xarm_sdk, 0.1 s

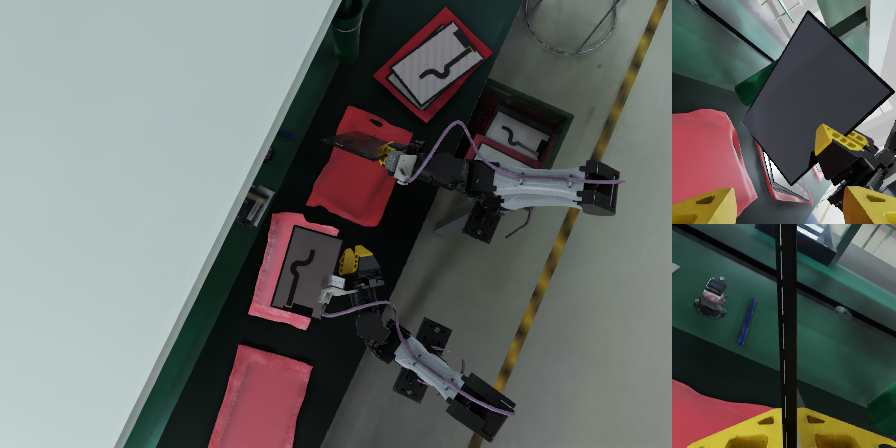R 322 -185 207, 96 0 -26, 12 -88 46, 2. L 283 59 215, 58 -81 -2, -39 -30 87, 43. Camera 291 136 1486, 4 -9 -99, -91 -42 0
right.set_servo_cartesian([322.2, -185.4, 206.8, 120.0, -58.1, 63.8])
right.set_gripper_position(22)
left.set_servo_cartesian([283.0, 59.1, 215.3, 91.4, -29.5, 35.1])
left.set_gripper_position(384)

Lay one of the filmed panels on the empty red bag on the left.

right.set_servo_cartesian([322.1, -185.1, 207.3, 119.3, -57.8, 65.0])
right.set_gripper_position(0)
left.set_servo_cartesian([282.8, 58.9, 215.0, 91.5, -29.5, 34.9])
left.set_gripper_position(392)
